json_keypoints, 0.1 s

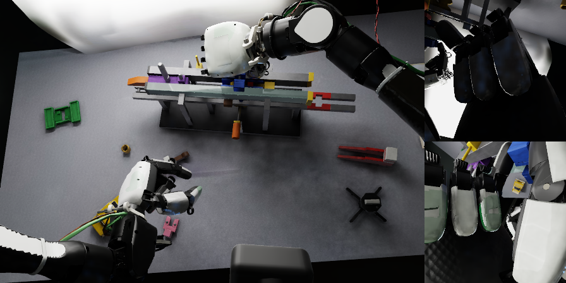R 493 65 174, -38 -2 -93, -5 -100 4, 20, tips 48 96 68, 50 51 73, 23 76 8, 36 74 -7, 49 74 -22. L 263 149 145, 52 -82 -24, 76 57 -32, 26, tips 27 -105 64, 26 -53 66, 13 -81 2, 28 -79 -10, 44 -78 -23. Camera 142 22 852, 28 12 -95, 7 -99 -11
{"right": {"points": [538.5, 66.6, 285.3, 494.2, 84.8, 173.5, 492.2, 44.5, 175.0], "thumb": [48.1, 96.2, 68.1], "index": [50.0, 50.7, 72.6], "middle": [23.2, 75.7, 8.3], "ring": [35.7, 74.4, -7.2], "little": [48.9, 74.5, -22.2]}, "left": {"points": [200.3, 247.1, 174.0, 280.0, 162.0, 137.6, 245.4, 135.7, 152.1], "thumb": [26.8, -105.0, 63.6], "index": [26.2, -53.3, 66.1], "middle": [12.8, -80.7, 2.5], "ring": [28.3, -79.3, -10.3], "little": [44.1, -78.0, -23.0]}}

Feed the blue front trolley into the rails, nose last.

{"right": {"points": [539.3, 80.0, 284.8, 493.4, 88.4, 173.8, 492.3, 68.5, 174.5], "thumb": [48.1, 96.5, 68.2], "index": [50.0, 50.4, 72.7]}, "left": {"points": [200.4, 246.9, 174.2, 282.1, 163.3, 136.8, 243.4, 133.9, 152.9], "thumb": [26.8, -104.3, 63.5], "index": [26.2, -53.4, 66.0], "ring": [28.4, -79.3, -10.2]}}
